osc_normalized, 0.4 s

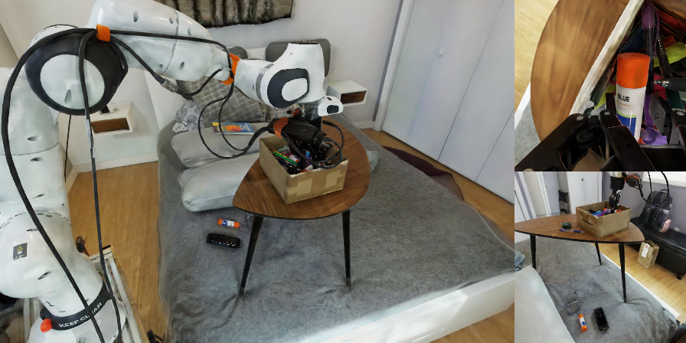R 653 -79 85, 9 -10 -99, -22 97 -12, 32. Camera 138 -533 552, 47 66 -58, 81 -58 -1

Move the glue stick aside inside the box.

[0.001, 0.000, 0.002, 0.000, 0.000, 0.000, 0.21]
